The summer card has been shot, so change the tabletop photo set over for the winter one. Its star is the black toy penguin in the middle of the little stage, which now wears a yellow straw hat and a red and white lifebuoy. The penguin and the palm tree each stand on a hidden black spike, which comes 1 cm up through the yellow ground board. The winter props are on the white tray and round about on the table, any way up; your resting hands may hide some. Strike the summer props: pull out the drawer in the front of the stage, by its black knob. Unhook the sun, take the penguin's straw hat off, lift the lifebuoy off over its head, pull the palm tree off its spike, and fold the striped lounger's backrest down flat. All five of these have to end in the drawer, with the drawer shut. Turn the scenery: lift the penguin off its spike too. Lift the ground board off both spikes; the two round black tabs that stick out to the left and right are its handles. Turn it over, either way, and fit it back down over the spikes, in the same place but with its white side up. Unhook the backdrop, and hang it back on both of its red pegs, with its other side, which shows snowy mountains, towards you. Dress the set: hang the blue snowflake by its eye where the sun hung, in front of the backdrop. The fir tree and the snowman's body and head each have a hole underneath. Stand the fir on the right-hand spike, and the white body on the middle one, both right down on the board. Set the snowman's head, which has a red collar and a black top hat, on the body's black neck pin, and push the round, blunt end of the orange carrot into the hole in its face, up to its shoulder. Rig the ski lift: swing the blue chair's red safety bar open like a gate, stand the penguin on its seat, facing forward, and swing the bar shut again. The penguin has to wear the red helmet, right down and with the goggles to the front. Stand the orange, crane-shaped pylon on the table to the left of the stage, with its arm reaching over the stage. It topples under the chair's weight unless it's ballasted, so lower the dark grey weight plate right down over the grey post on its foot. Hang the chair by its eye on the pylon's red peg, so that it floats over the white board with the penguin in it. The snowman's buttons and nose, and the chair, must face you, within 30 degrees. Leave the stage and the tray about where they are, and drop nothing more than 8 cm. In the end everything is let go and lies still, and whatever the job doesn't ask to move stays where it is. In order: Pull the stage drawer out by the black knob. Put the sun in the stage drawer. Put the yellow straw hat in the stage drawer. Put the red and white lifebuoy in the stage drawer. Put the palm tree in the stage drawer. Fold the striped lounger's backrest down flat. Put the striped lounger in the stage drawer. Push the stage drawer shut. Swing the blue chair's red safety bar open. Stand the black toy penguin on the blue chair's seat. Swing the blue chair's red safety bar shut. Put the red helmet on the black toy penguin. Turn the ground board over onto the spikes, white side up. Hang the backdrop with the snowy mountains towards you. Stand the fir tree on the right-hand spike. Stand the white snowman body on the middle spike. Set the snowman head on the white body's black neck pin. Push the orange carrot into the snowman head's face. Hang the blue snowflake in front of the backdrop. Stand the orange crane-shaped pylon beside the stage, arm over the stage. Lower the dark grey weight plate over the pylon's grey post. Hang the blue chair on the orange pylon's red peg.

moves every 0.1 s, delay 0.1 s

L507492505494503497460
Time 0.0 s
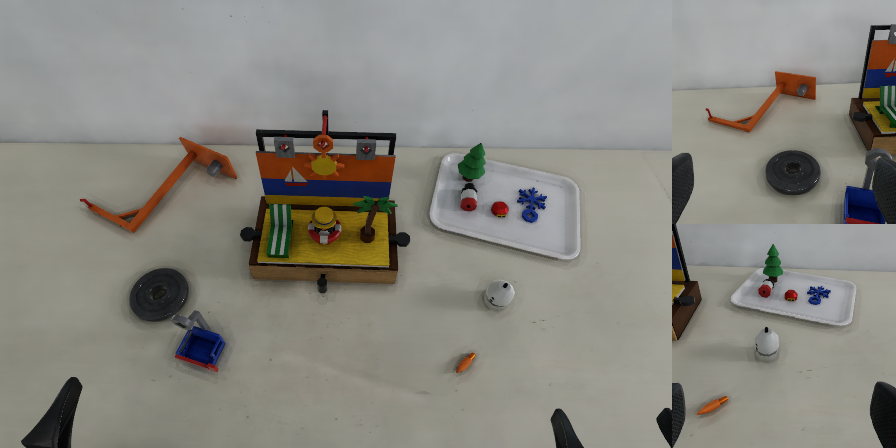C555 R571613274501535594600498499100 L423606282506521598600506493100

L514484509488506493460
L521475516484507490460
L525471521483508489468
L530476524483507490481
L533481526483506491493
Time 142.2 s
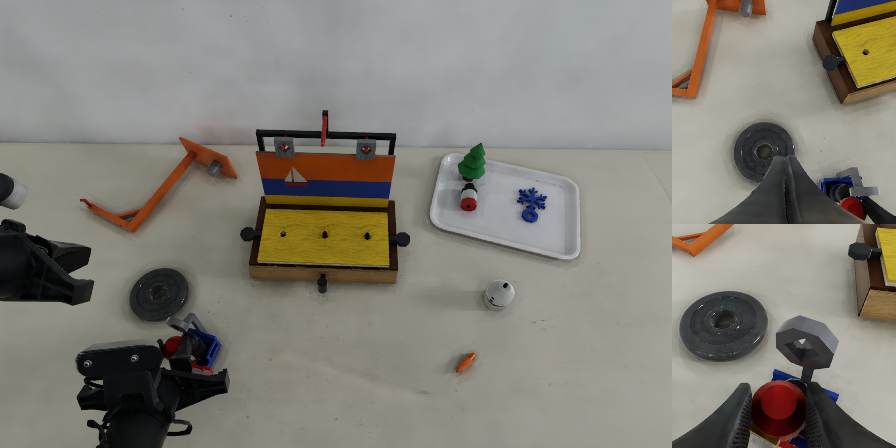C555 R448637302491554584599499511029 L431600314524577560593500463000

R504500511
R503501509
R502504508
R501502506
R501501505
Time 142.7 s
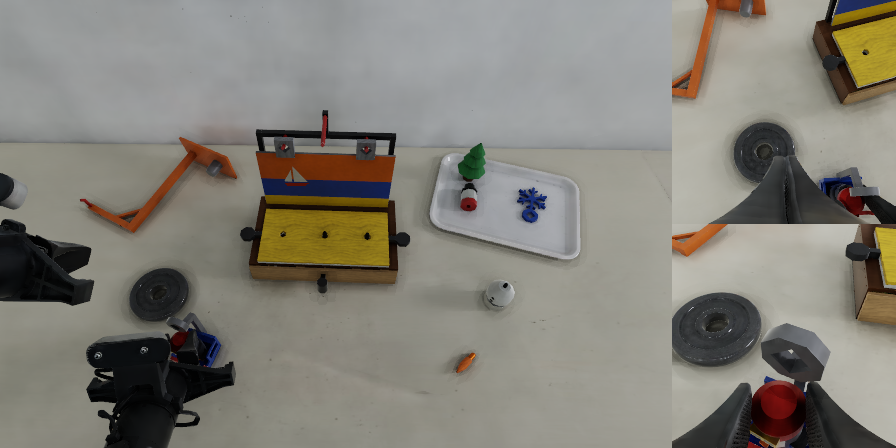C555 R449638304491554584599500511029 L431600314524577560593500463000

R501501504
R502501504
R502501504
R501501504
R501500504
R501499502
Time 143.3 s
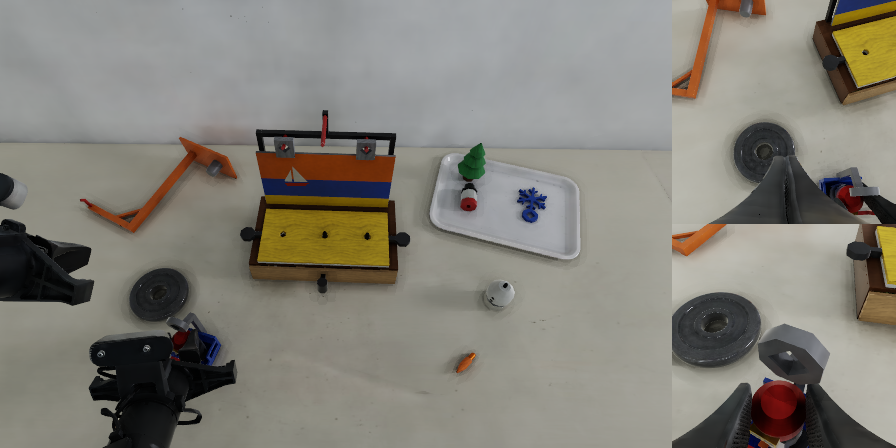C555 R450638305491554584599500511029 L431600314524577560593500463000

hold
hold
R499498500
R499498500
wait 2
R500499501
R501500502
R501501503
R501503503
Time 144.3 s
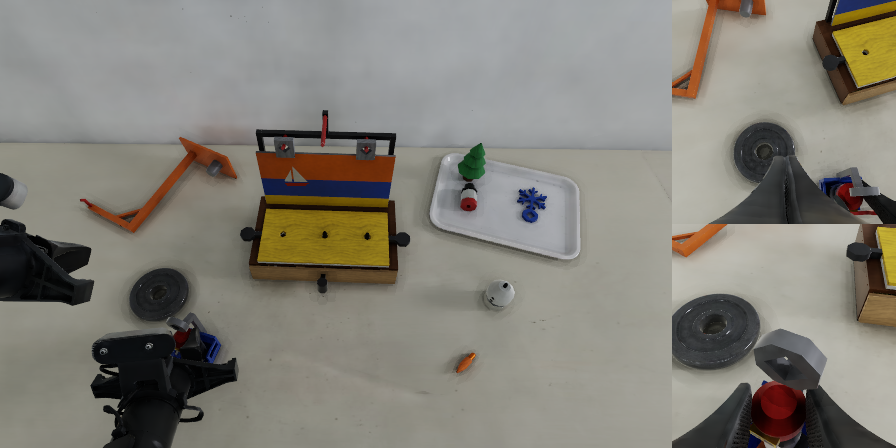C555 R450639306490554584599500511029 L431600314524577560593500463000

R501505502
R501507501
R501509500
R501510500
R501510500
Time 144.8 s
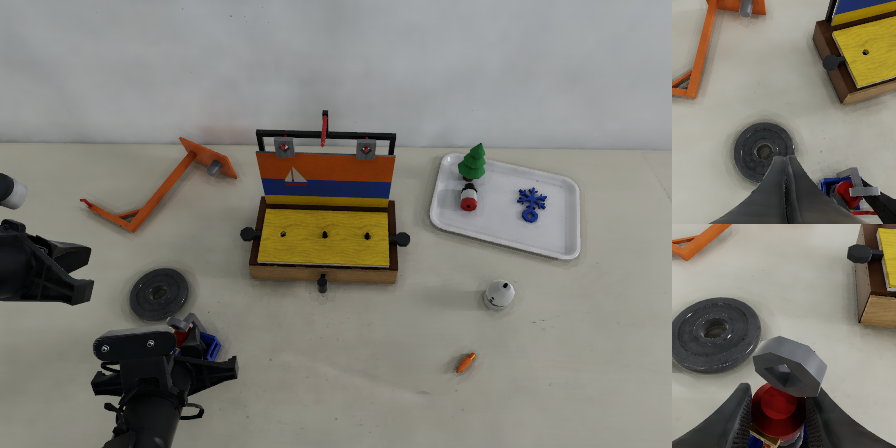C555 R450638306490553584599501511029 L431600314524577560593500463000

R501510500
R501510500
R501509500
R501508500
R501508500
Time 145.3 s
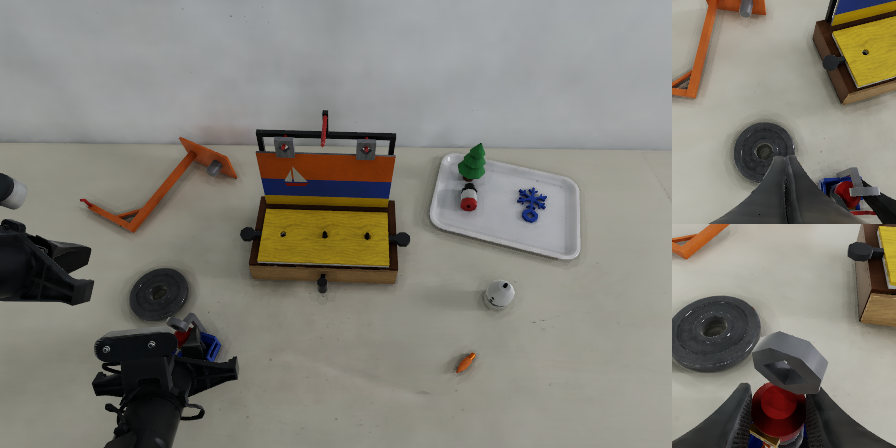C555 R450639306490553584599501511029 L431600314524577560593500463000

R501506500
R501504500
hold
hold
hold
R500500500501500500518
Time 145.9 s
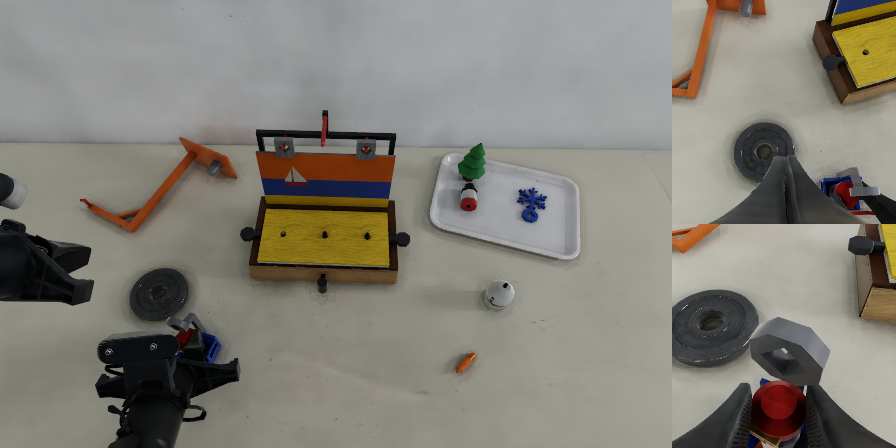C555 R450641306490554584599500511029 L431600314524577560593500463000

R500501500501500500518
R501501500500500500509
hold
hold
hold
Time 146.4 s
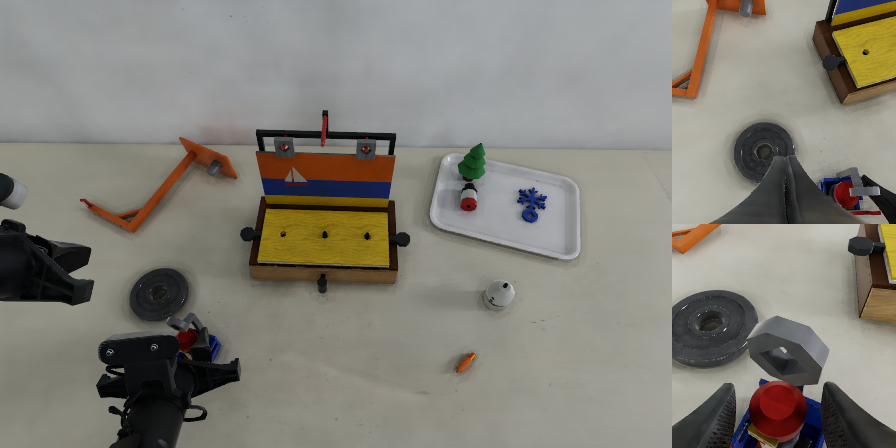C555 R450641306490553584599500511046 L431600314524577560593500463000

R501493490
R502487481
R509483477499500498500
R514480475498501496500
R527485484497501491500
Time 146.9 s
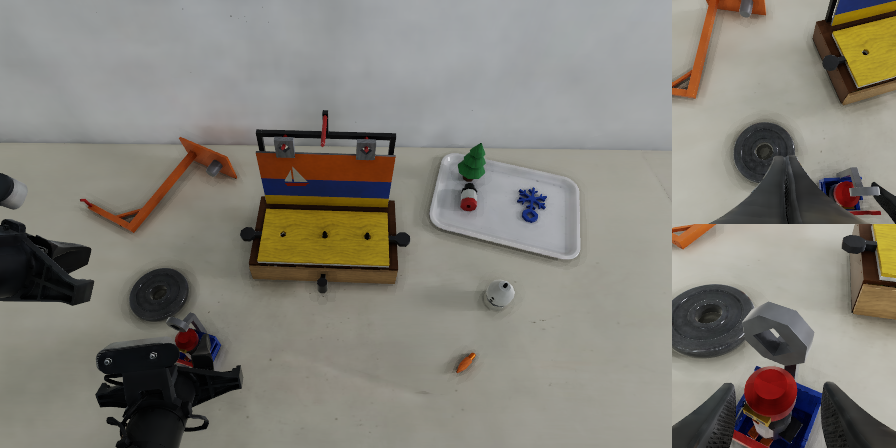C555 R451640303491554584599499512046 L431600314524577560593500463000

R538491493495501486500
R535495498496501486500
R536496502495501485500
R541497506494501484500
R539497506494501486500
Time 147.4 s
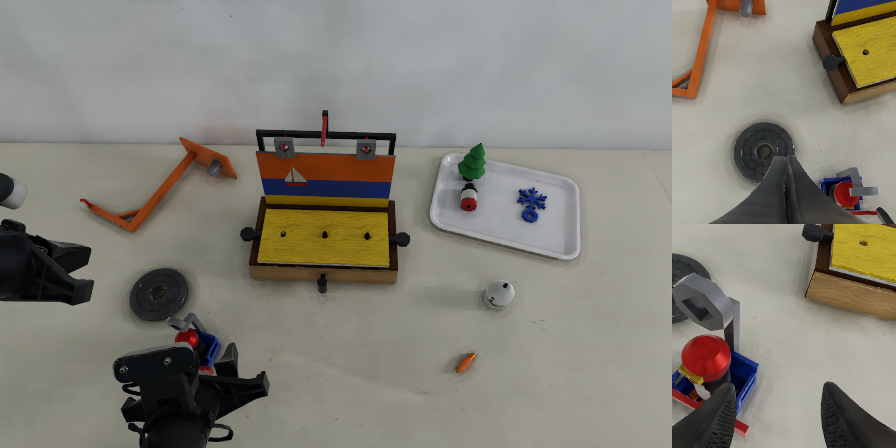C555 R464637299500560580598482514046 L431600314524577560593500463000

R541498507492501485500
R542499508491502485500
R537499507492501486500
R539500507491501486500
R541501507489501485500
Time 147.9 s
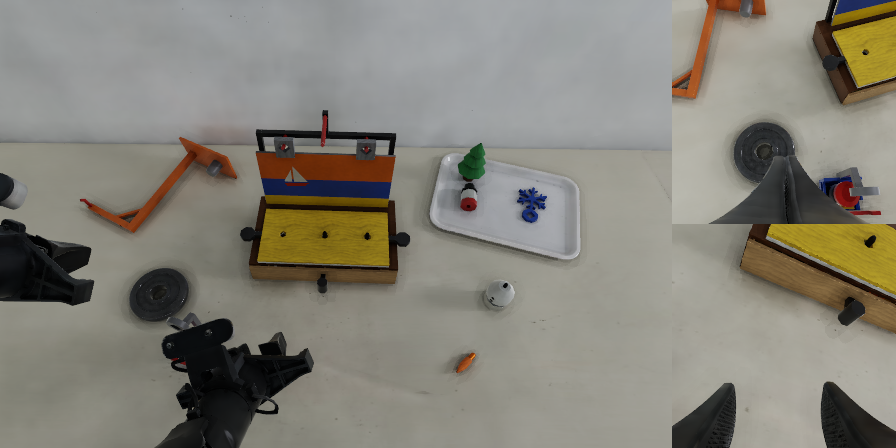C555 R479637302513568572592465516046 L431600314524577560593500463000

R536500506490501488500
R537501507488501488500
R540503507486501487500
R532502505488501489500
R535503505486500489500
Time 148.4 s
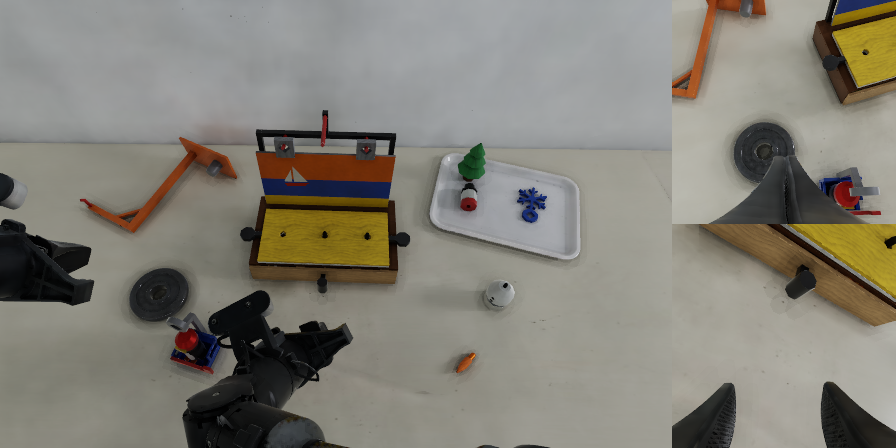C555 R494639305526576560585453523046 L431600314524577560593500463000

R538504505483500489500
R529503503487500492500
R530503503485499493500
R532504503482498493500
R535505502477496494500
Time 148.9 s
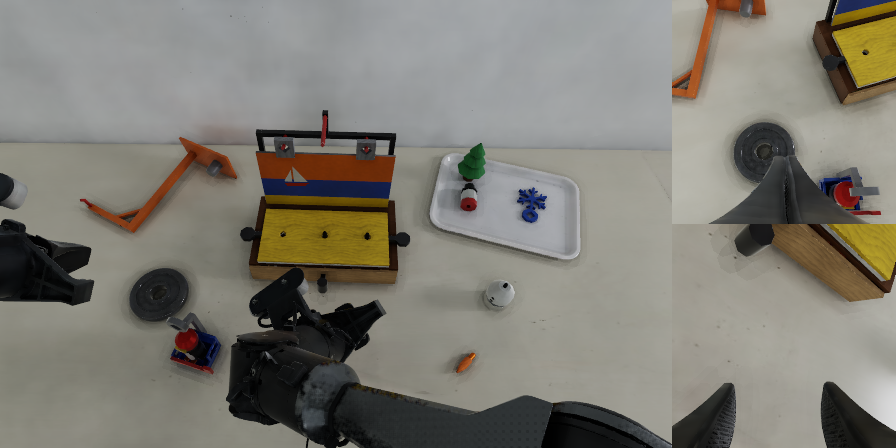C555 R507642308535583545579449534046 L431600314524577560593500463000

R537506503476496495500
R532504503476494499500
R528503503476493501500
R524501504477492505500
R521499504478491508500
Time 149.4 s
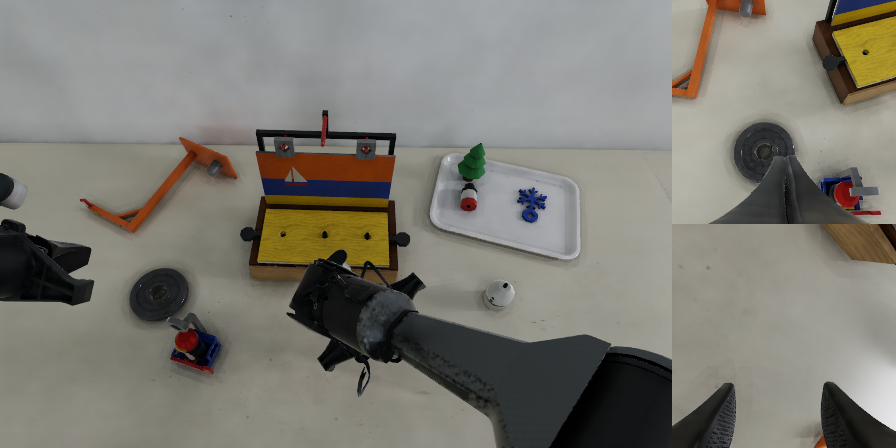C555 R522646309536592517574461555046 L431600314524577560593500463000

R517498505480490511500
R514496507481489513500
R511494510484488516500
R510493511486488518500
R508492513489487520500
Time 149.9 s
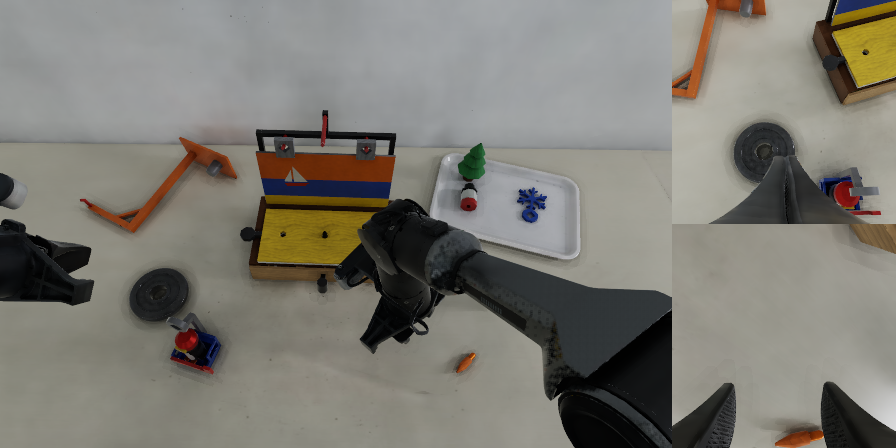C555 R531646312520598495569490571046 L431600314524577560593500463000

R506491515491486521500
R504490519494485521500
R503490521497485522500
R502491523500485522500
R501491525502485522500
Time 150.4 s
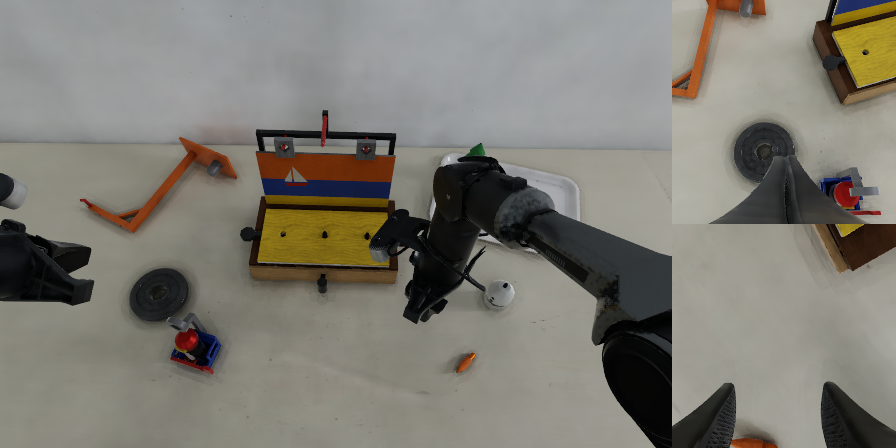C555 R536644318497599488556512582046 L431600314524577560593500463000

R498490528505485521500
R497489530507484520500
R494490531509484519500
R492490532511484519500
R490492531511485517500
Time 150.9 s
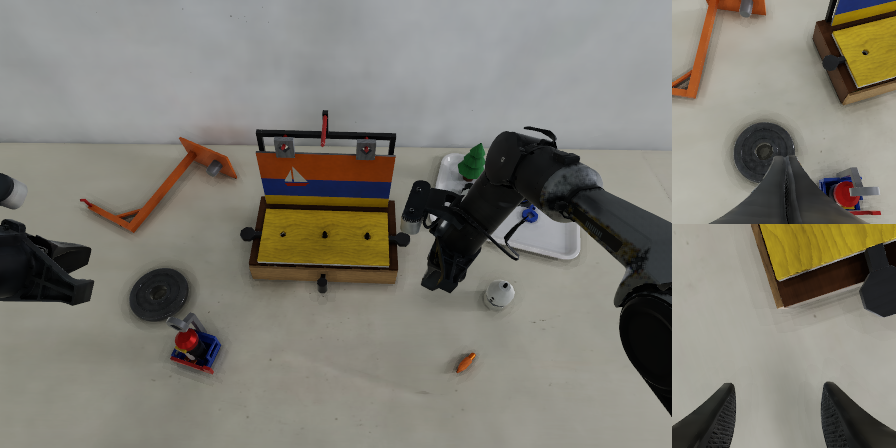C555 R538641331471595493532517593046 L431600314524577560593500463000

R488492528511486514500
R488493524509488512500
R488494519508490510500
R489495515506492508500
R491495512505494506500
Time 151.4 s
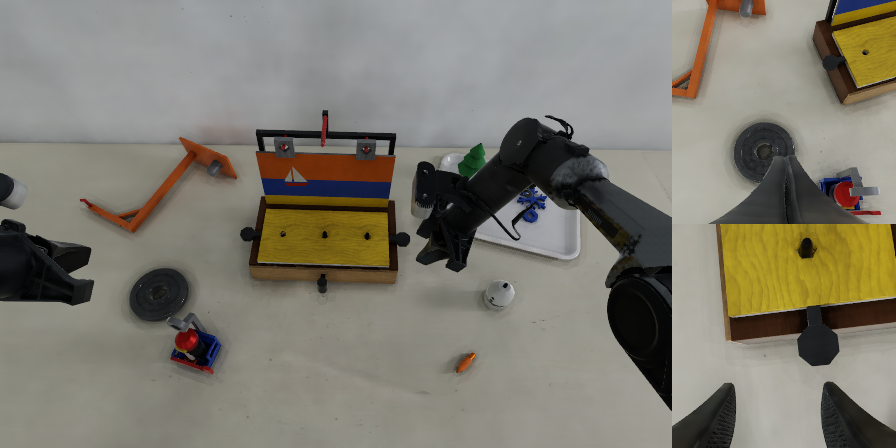C555 R535640341457590500514507599046 L431600314524577560593500463000

R491495511504495506500
R492495510504495505500
R492494510504495505500
R492494510504495505500
R493495508503496505500
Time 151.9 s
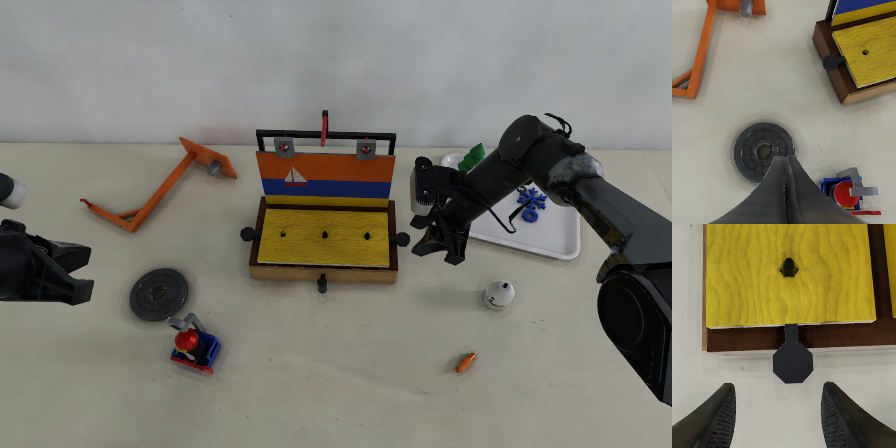C555 R534640345453588502508502600046 L431600314524577560593500463000

R494495505501498504500
R495495503500499503500
R496495502500499503500
R496495502500499503500
R496495501
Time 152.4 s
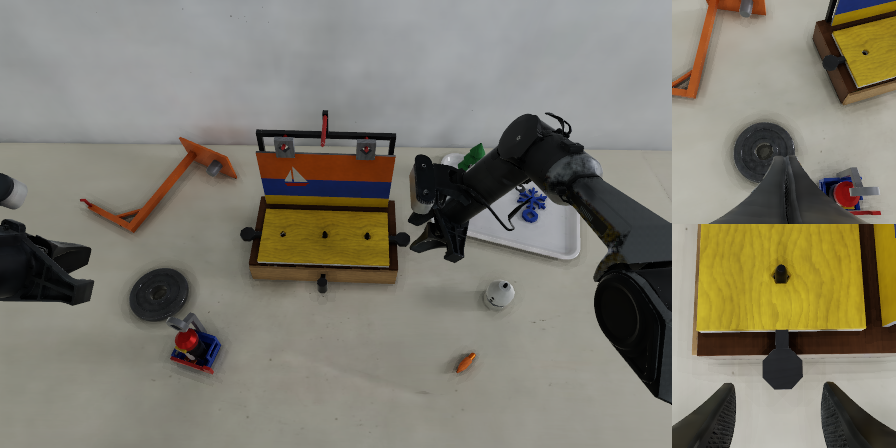C555 R533640347452588503506500600046 L431600314524577560593500463000

R497496501
R498497501
hold
hold
hold
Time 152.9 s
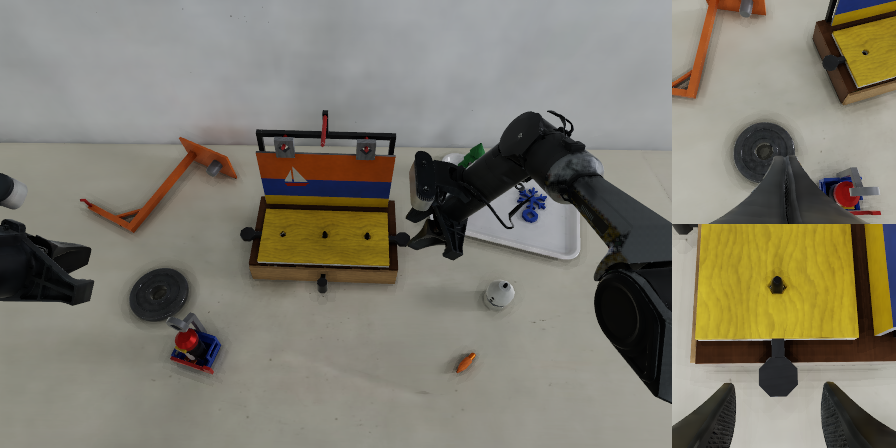C555 R532639347450586504506499600046 L431600314524577560593500463000

hold
R497505499500500500500
R495510499
R495511500501500501500
R493512500
R493512501
R493511502
R494510502
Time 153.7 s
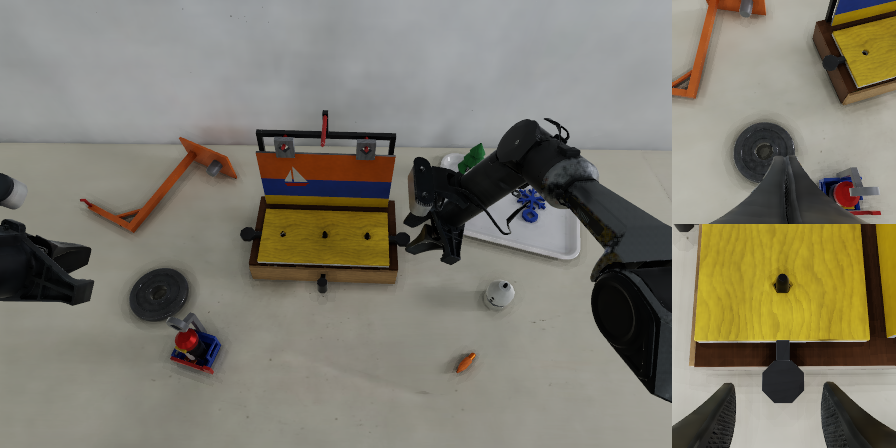C555 R531642347449586503506499600046 L431600314524577560593500463000

R493510501
R493509501
R493508501
R494507501
R495506501
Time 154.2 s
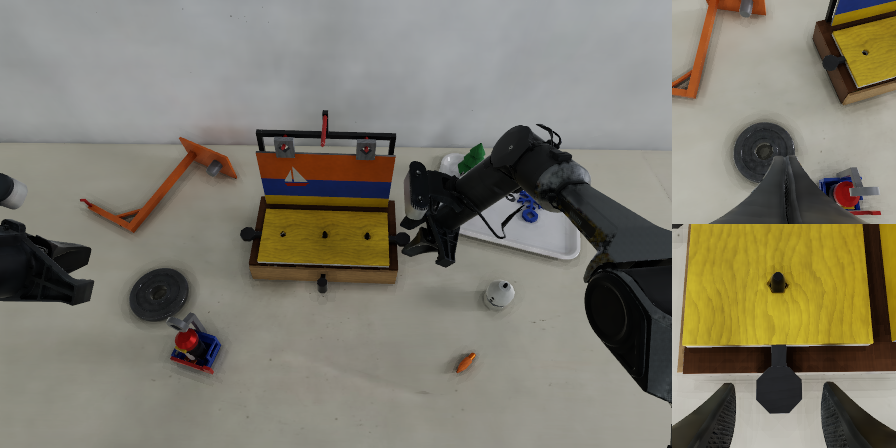C555 R530644347449586504506499600046 L431600314524577560593500463000

R496505501
R496504501
R497504501
R497504500501501499460
R497503500500500499460
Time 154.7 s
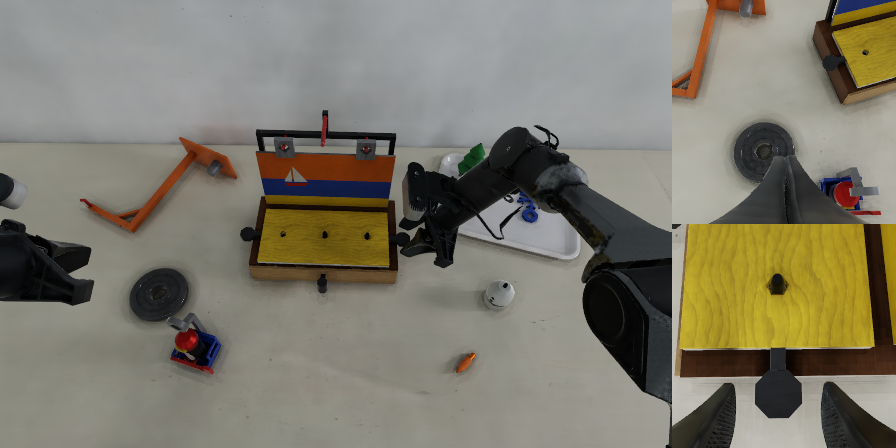C555 R530645347449586504506499600038 L431600314524577560593500463000

R498502500500500499470
R499500501500500500477
R499500501501500500477
R499500500500500500477
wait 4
R500495501 L509497500504496495536
R501489501 L518493500507492490536
R501485501 L527491500510489484523
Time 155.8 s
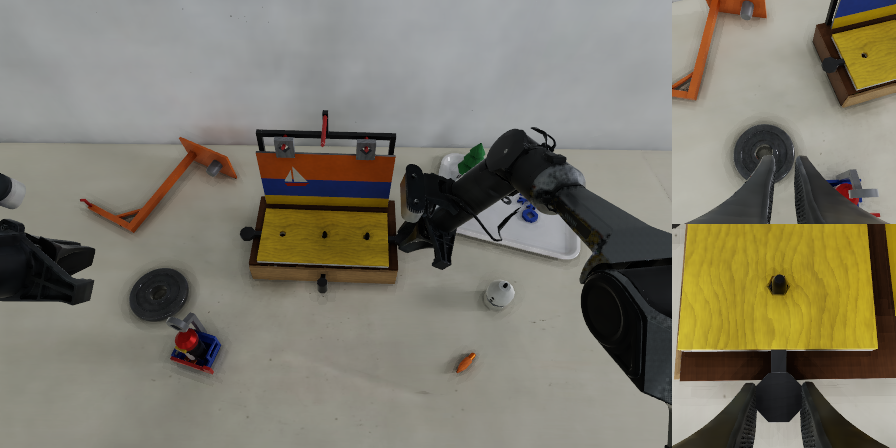C555 R529645347449586504506499600024 L432599314524575562594499465021

R501480502 L531490499510488482505
R501477500 L535489498509490480500
R501474499 L536488497509492479500
R501472495502501502490 L538488495508494479500
R501471492 L540488494506495477500
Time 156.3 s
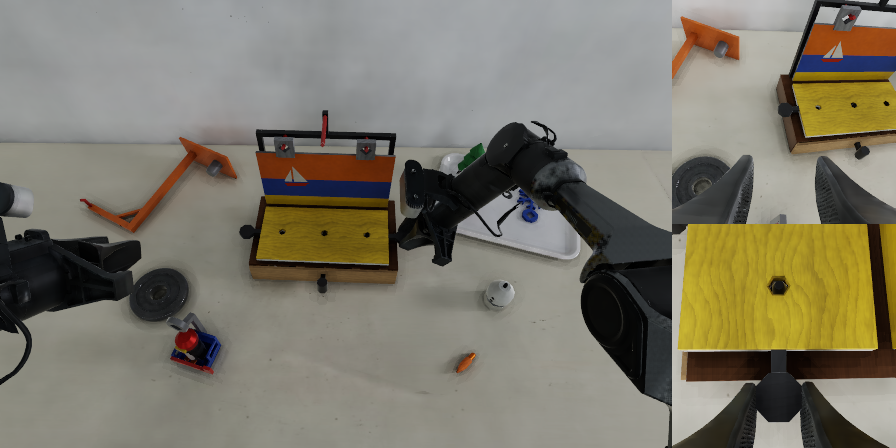C555 R529643347450587503506500600024 L444595313531561573595482475035

R499472484501502503490 L540489494504496476500
R497475480500503505490 L539490495503497477500
R494474473500506508490 L535491496502497478500
R491472468500508511490 L532492497501496479500
R491474474501508510490 L523496499500497484500
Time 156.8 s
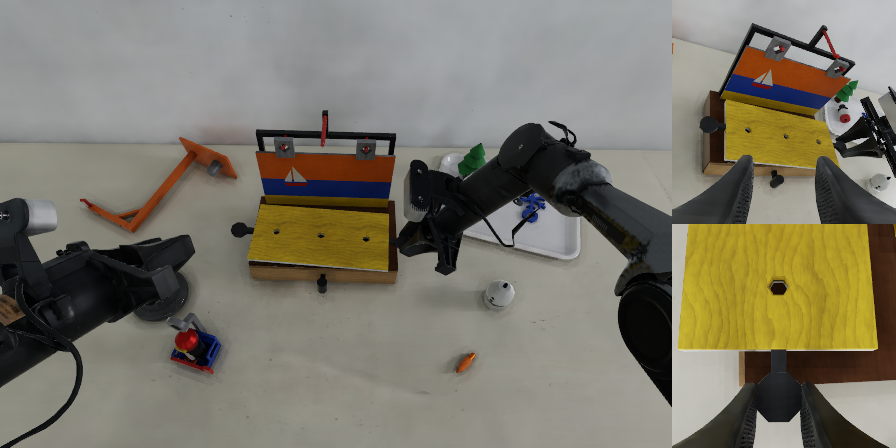C555 R528636338447584504511502599024 L462589310546543578584452477035

R490472474501509511490 L520499501498496485500
R488471472500510512490 L519501502497496486500
R489471471500510512490 L518502502497496486500
R486469471500511513490 L517502504497495485500
R484467471500512515490 L516501505497494484500
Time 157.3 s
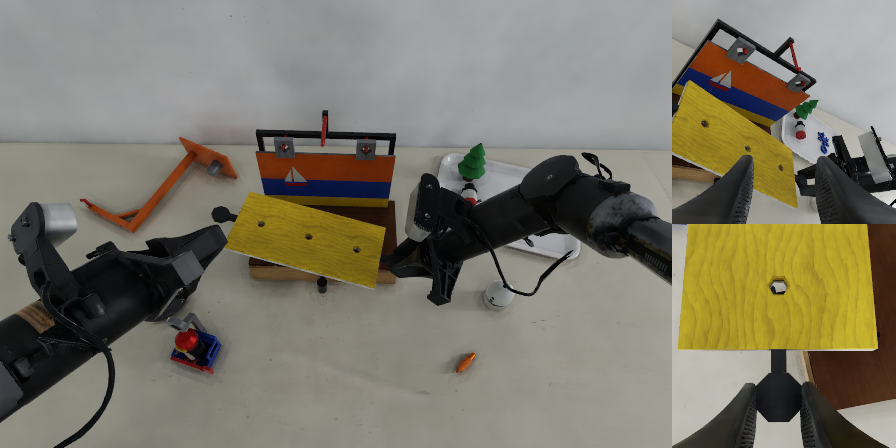C555 R522628326437577510524506597024 L470586310551534579573434482035

R486470478500510513490 L513502505497495486500
R483468481499511514490 L512501506498494485500
R480466482499513515490 L513500508498494483500
R485472487499510512490 L510501506499495488500
R485472491499510513490 L505502503499498494500
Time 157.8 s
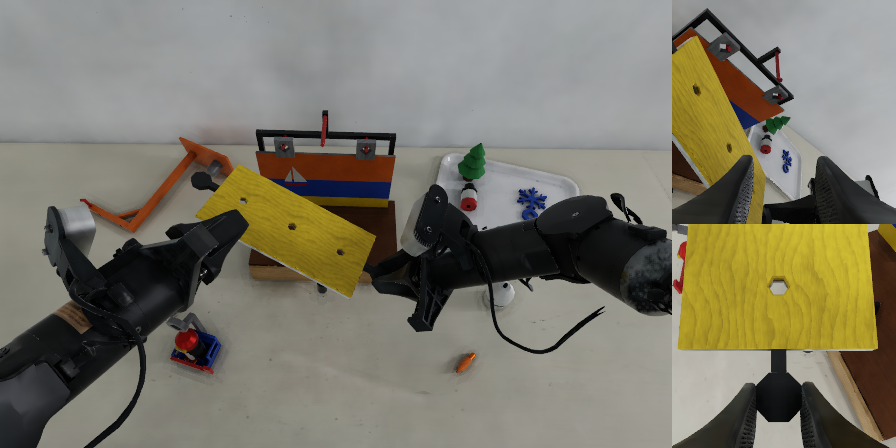C555 R516619317428567519536513593024 L475585313550526582558419490035

R485473495499510512490 L502503500
R485473495499510512490 L502504500
R490477497500507509490 L501504500
R492479499500506508490 L501504500
R492481500500506508490 L501504500
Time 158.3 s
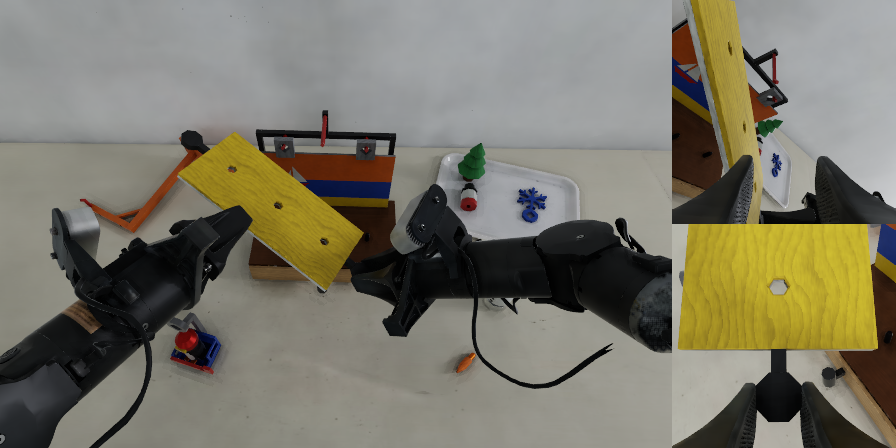C555 R509612314423557527545520587024 L476585313550524583553415493035

R492481499500506508490 L501503500
R493481499501505507490 L500502499
R494482500501504506490
R495482500501504506490
R495482499501504506490
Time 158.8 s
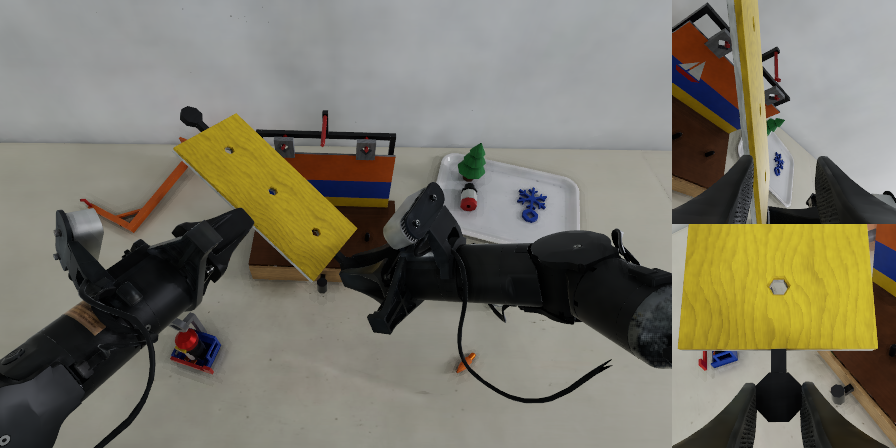C555 R506609314421553531550524583024 L477585313550525583554416493035

R495483499501503506490
R497485499501502505490
R499487500502501504490
R501488500502501503490
R501489500502500503490
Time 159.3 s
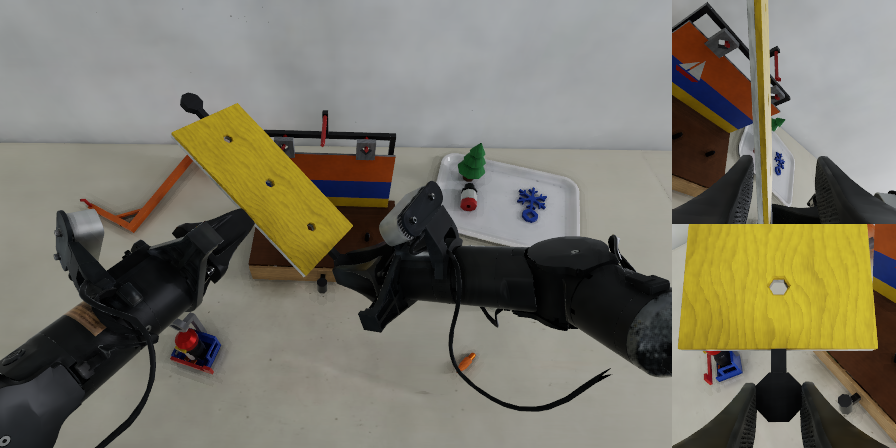C555 R504607314421550534552527581024 L477586313550525583554416492035

R501489499502500502490
R501489499502500502490
R501491500
R500494500
R500496499
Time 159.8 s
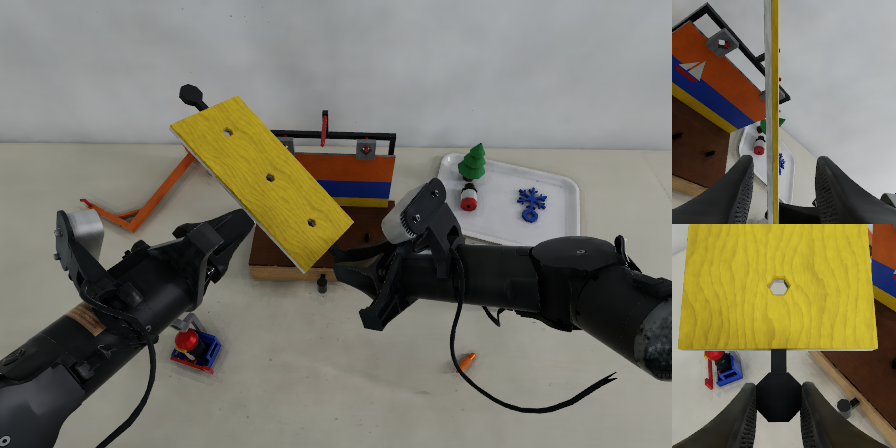C555 R504605314420549535552526581024 L477586313550525583554416492035

R499497499
hold
hold
hold
L501502507
L502505513498500499500
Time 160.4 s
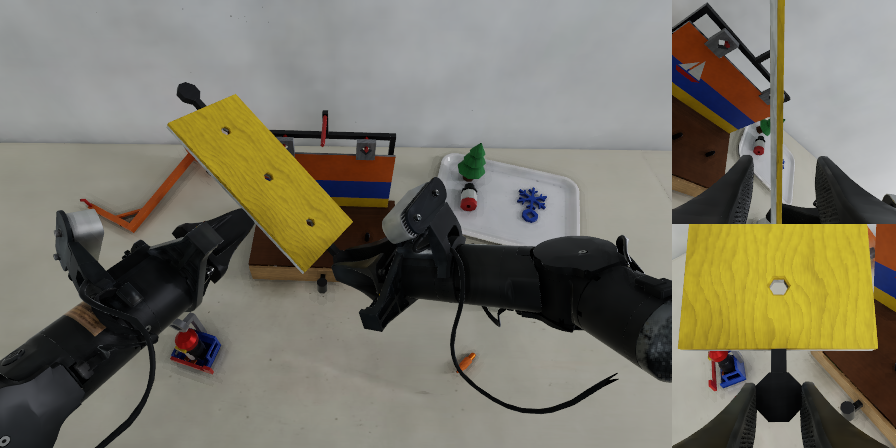C555 R504604313420548535552527581024 L477586313550525583554416492035

L504506518
L506504519
L506502516
L505501514
L504499513
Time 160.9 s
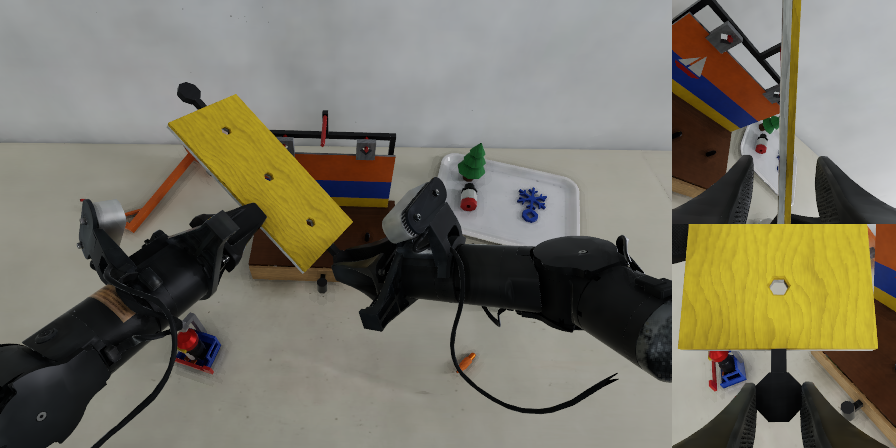C555 R504604313420548535552527581024 L479589317551527582554416494035

L504499513
L503498512
L502498512
L502499511
L502498510
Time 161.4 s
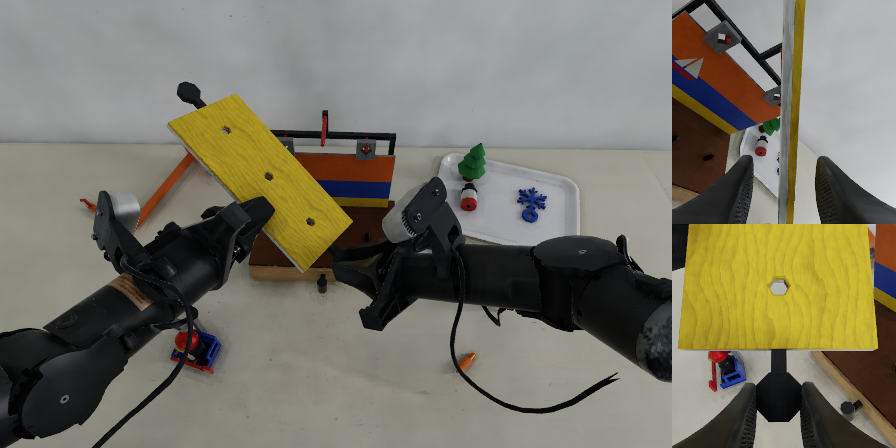C555 R504604314420548535552527581024 L481589320551527582554416494035

L502498509
L501497508
L500497507
L499497506
L499497506
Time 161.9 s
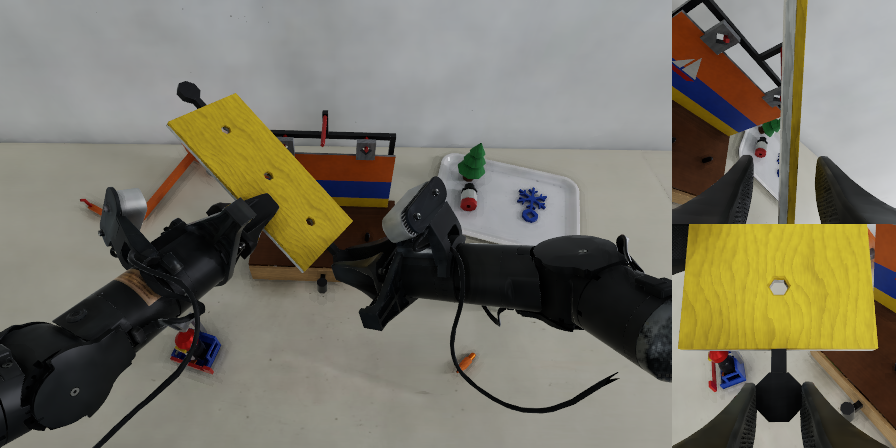C555 R504604314420548535552527581024 L482590321551527582554416494035

L499497506501499499465
L499497505500499499465
L500498504500499500480
L500499503500500501492
L500500502500500501492
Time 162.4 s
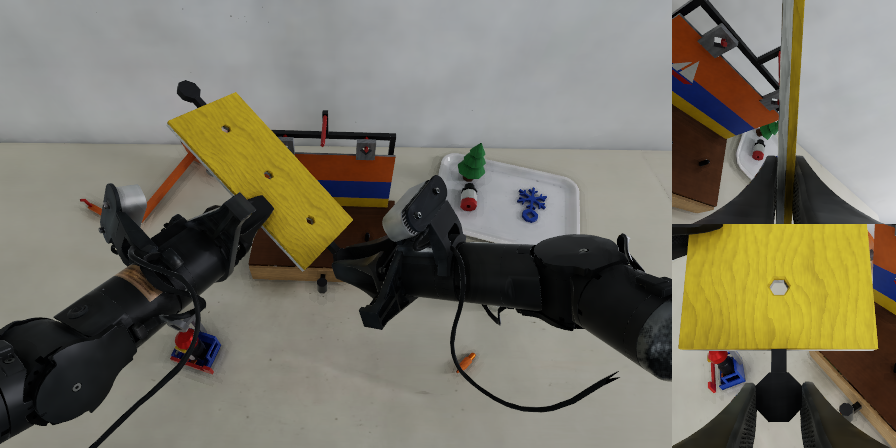C555 R504604314420548535552527581024 L482589322551526582553415494008

R500502498 L499500501500500501492
R500502499
R500502499
R500502499
R500502499
R500502499
hold
R501502499
hold
R500502499
R500502499
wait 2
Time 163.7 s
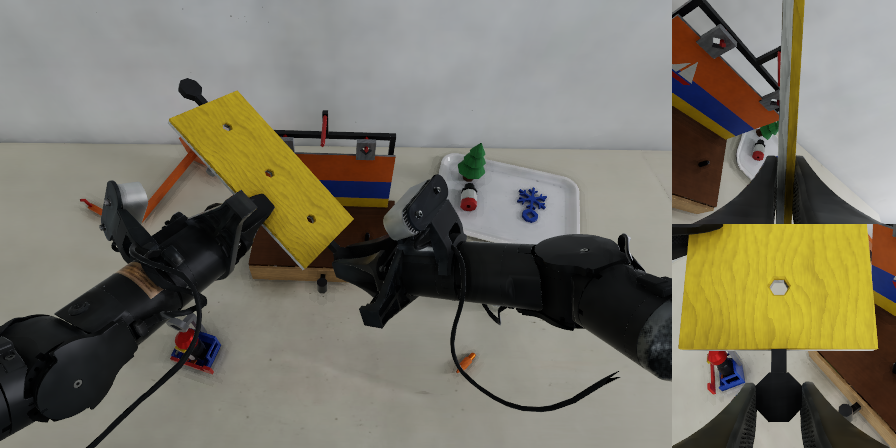C555 R504604314420548536552527581024 L482589323551527582553416494008

hold
R500501499500499500516
R500501499500499500516
R500501499500499500512
L504499498
R501501502 L504499497
R501501502 L504499497
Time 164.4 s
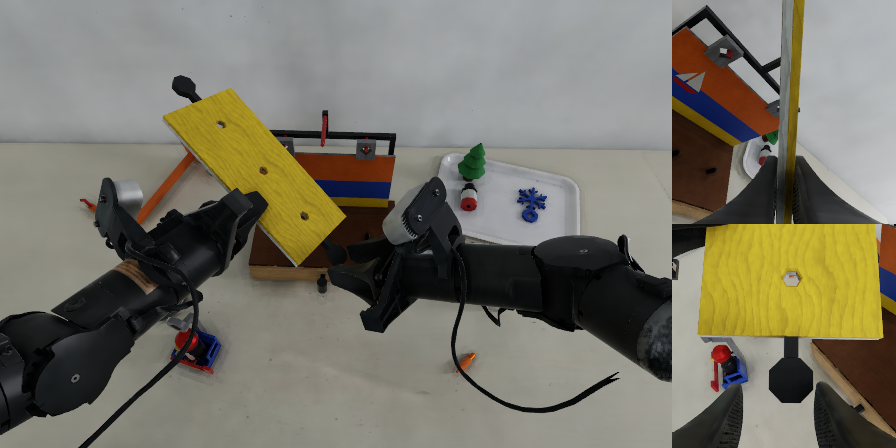C555 R503604313419547534550526583038 L480589324549527583555417494008

R501501502 L504499497
R501501502 L503499498
R510495499 L502499499
R520490495500502500500
R525487491500501498500
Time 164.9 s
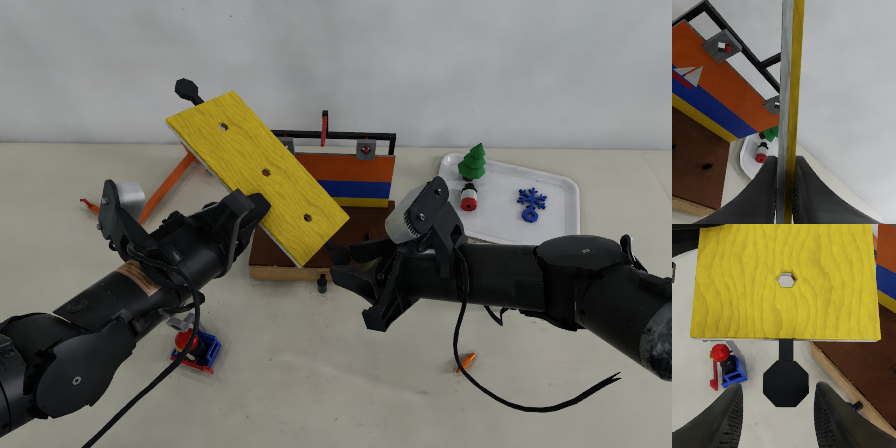C555 R505604313419548535551527582038 L481589323550527582554416495008

R525486487499500497500
R520495484495497492508 L495502499505502506492
R516504482492495487508 L491505498508504513492
R512510482490494483500 L486506498511505518492
R510510484490494481500 L483503499513505520492
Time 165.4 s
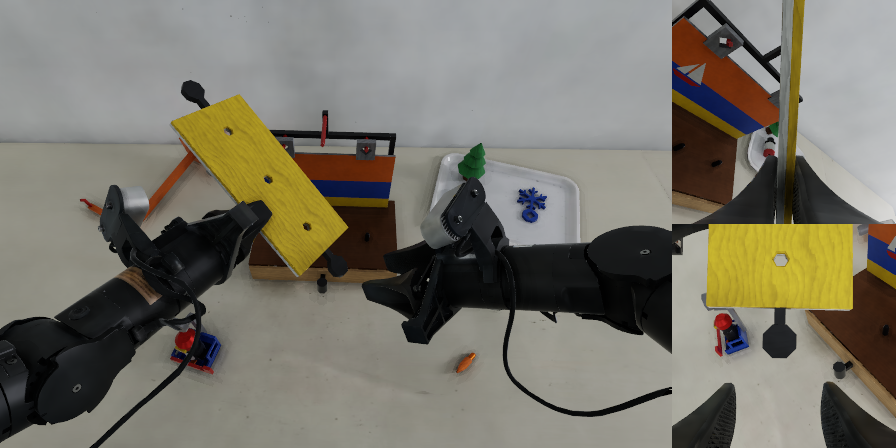C555 R514602307424558529552527581046 L480592322551528581560420490008

R509510483490493480500 L483501500515505521492
R508511482489493480500 L483501500515505521492
R505508488493495486500 L484501500515506521492
R502505494496497493500 L484501499515506520492
R499502499 L485501499515506520492
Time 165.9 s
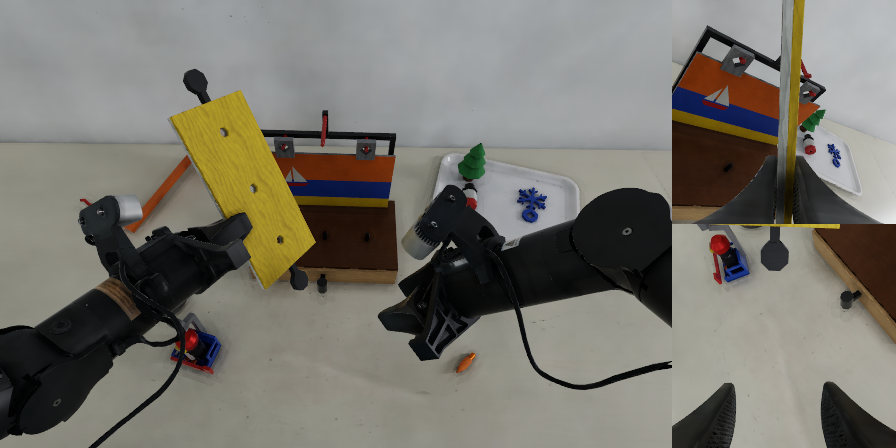C555 R518607301439578515552526581046 L475595321551529581578443472008

R497499501 L486501499515506520492
R497499502 L487501499515505520492
R497499501 L487501499515505520492
R498499501 L488502499514505520492
R498499501 L488502499514505520492
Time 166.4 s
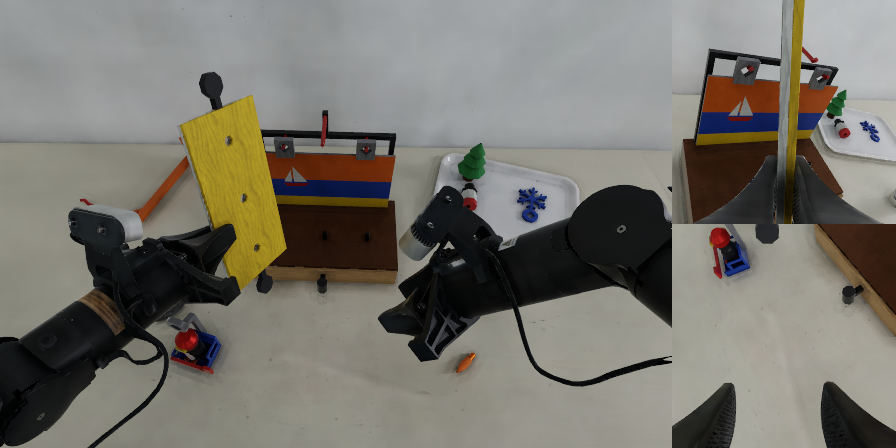C555 R518607301440579513552526581046 L470598321550528582586473456008

L490502499514506520492
L491502499515506520492
L492502499515506520492
L493503499514505520492
L493504500513505520492
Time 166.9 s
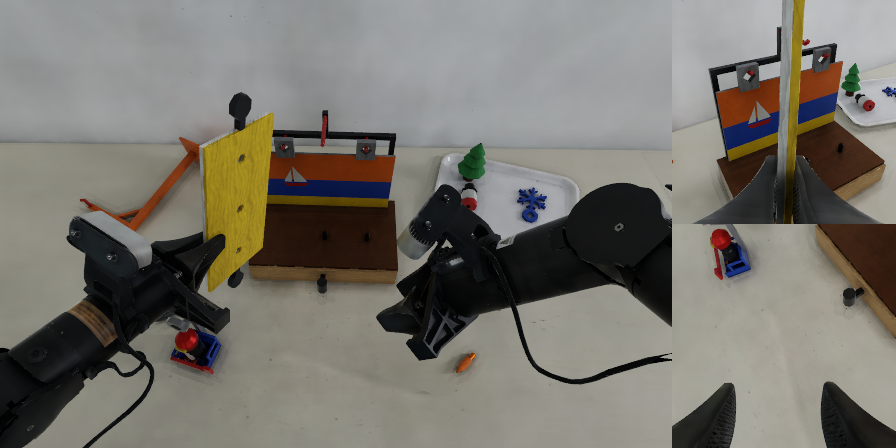C555 R517607301440579513551526582046 L467600319551527582584507445008

L494506500513505521492
L495507500513505520492
L496508499513505520492
L497507500512504520492
L498507500512504520492
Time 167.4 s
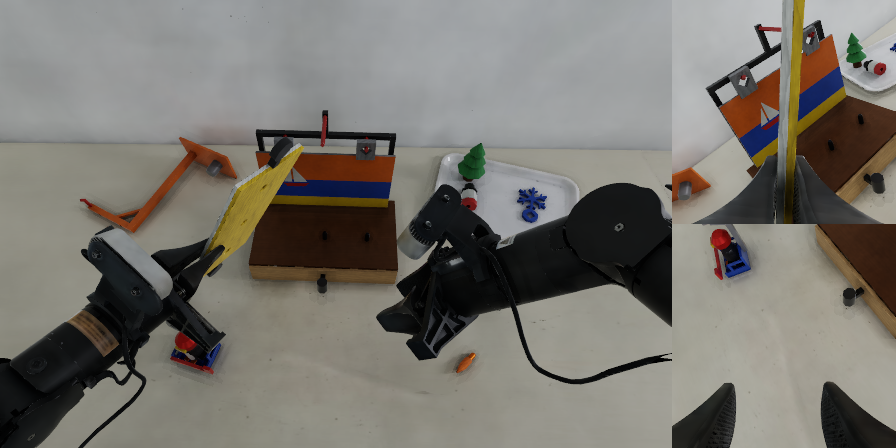C555 R517607301440579513552526582046 L467602318552526581572537442008

L498507501512503519492
L500507500512504519492
L502507499512505519492
L503507499513505519492
L504507499513505519492
